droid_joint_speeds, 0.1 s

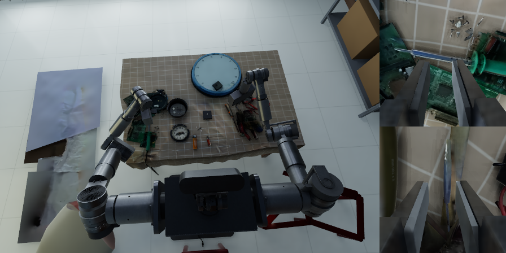R joints 155 -86 -105 -50 16 113 -18, 587 -276 50, 1 0 -100, 45 -89 0, 18. L joints -131 -84 133 -100 -37 124 24, 495 275 115, 0 0 -100, -98 -18 0, 15. Camera -8 48 1213, 37 -1 -93, -6 -100 -2

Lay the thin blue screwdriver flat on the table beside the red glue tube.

[0.02, -0.02, 0.00, -0.01, 0.00, 0.02, 0.01, 0.80, 0.00, 0.00, 0.00, 0.00, 0.00, 0.00, 0.00, 0.83]
